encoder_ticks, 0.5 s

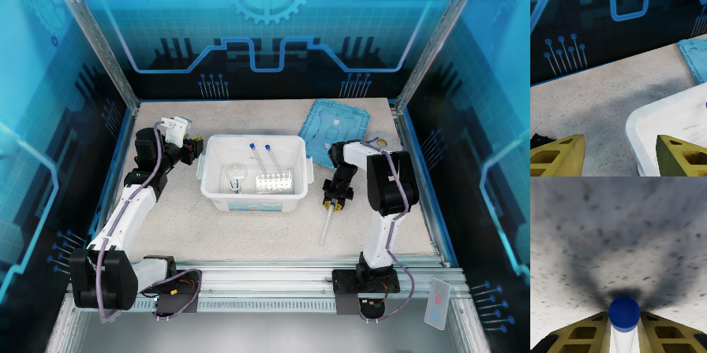R joints 9 115 70 -67 -12 28, 250 -228 14, -39 15 -91, -34 -94 0, 14. L joints -3 68 47 -2 21 8, 380 225 251, 85 -39 -36, -42 -91 0, 43. Camera -165 2 959, 50 0 -87, 0 -100 0
2154,3352,2846,1285,1915,2364,14,2015,2818,2587,2025,2283,2138,43

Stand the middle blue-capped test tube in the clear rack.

2155,3324,2875,1196,1915,2365,8,2015,2818,2587,2025,2283,2138,43
